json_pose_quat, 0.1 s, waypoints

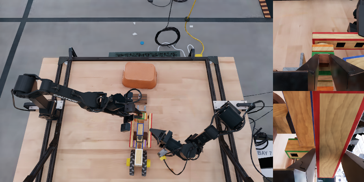R -107 -65 121, 56 83 0, 1 -1 100, 31. L -36 -8 149, -4 -81 -58, -100 6 0, 13. Camera -298 -4 1021, 41 1 -91, 0 -100 -1
{"right": {"position": [-0.107, -0.065, 0.121], "rotation": [0.203, 0.211, 0.675, 0.677], "gripper": 0.031}, "left": {"position": [-0.036, -0.008, 0.149], "rotation": [0.330, 0.611, -0.648, 0.314], "gripper": 0.013}}

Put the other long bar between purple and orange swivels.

{"right": {"position": [-0.107, -0.062, 0.122], "rotation": [0.201, 0.209, 0.675, 0.678], "gripper": 0.000}, "left": {"position": [-0.036, -0.009, 0.152], "rotation": [0.330, 0.606, -0.650, 0.317], "gripper": 0.000}}
